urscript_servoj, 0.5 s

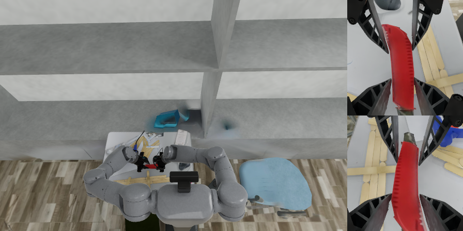R joints -32 -88 -18 -61 46 26 22, 334 182 86, -2 50 -87, 100 6 0, 38. L joints 48 -31 -9 -75 -17 -7 -50, 334 244 87, -2 -50 -87, -100 6 -1, 31. Camera -159 20 1510, 55 2 -84, 0 -100 -3
servoj([-0.5505, -1.5356, -0.3225, -1.0665, 0.8066, 0.4508, 0.3856]) # right
rq_move(138) # right
servoj([0.8372, -0.5363, -0.1496, -1.3129, -0.2887, -0.1210, -0.8665]) # left
rq_move(160) # left

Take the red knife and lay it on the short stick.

servoj([-0.5504, -1.5356, -0.3213, -1.0665, 0.8068, 0.4506, 0.3867]) # right
rq_move(65) # right
servoj([0.8397, -0.5337, -0.1483, -1.3118, -0.2881, -0.1219, -0.8648]) # left
rq_move(255) # left
